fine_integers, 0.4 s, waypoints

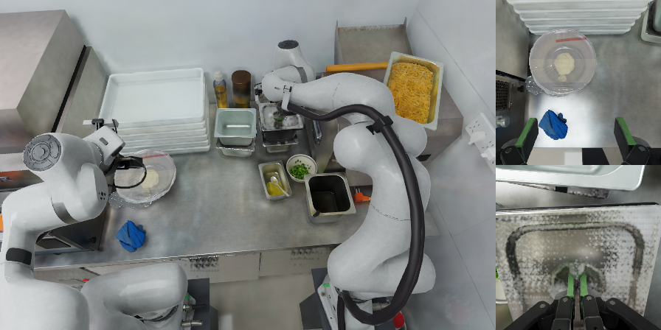R 677 -163 192, -2 0 -100, 100 0 -2, 8. L 345 376 395, 47 1 -89, 0 -100 -1, 91. Camera -123 23 1099, 53 -3 -85, -8 -100 -2
67723,-16293,19210,-22112,-22132,223,840,34546,37629,39469,-30422,-34,-7512,9080

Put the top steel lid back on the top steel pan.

66990,-6589,24237,-22907,-21400,10,2,34547,37626,39470,-30422,-32,-7512,9080
